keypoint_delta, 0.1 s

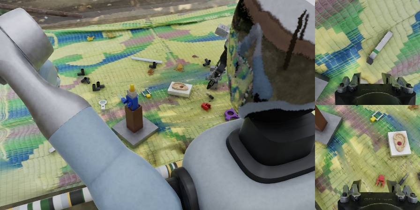R 210 722 952, -33 94 12, 39 1 92, 57. L -333 776 779, -1 92 38, -98 -9 19, 47. Camera 883, 0 66 75, 100 0 0

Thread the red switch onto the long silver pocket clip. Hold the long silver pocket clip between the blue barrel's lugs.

R503515504502503502517502504 L489491511504505495508506474
